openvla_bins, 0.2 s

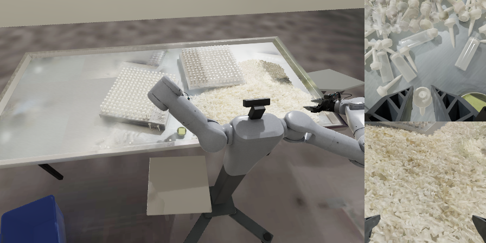R 792 -109 1216, -48 -17 86, 80 -48 36, 82. L 1 -44 1287, 20 38 90, 45 78 -43, 16. Camera 1103, 1 -60 -80

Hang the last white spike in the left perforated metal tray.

128 128 128 128 128 128 254 107 127 121 141 139 106 4
